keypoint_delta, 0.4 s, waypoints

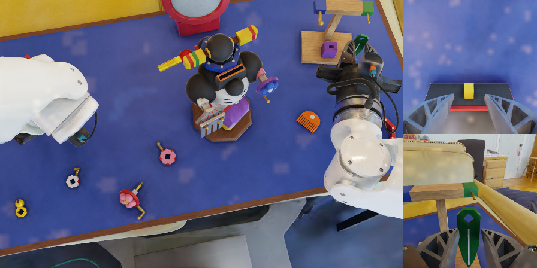R 302 723 437, 23 28 93, 97 -1 -24, 21. L -300 768 323, -35 88 30, -65 0 -76, 33. Camera 1036, 0 94 34, 100 0 0

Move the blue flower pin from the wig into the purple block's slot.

R514500509504500498463501511 L500500500497500496503500503
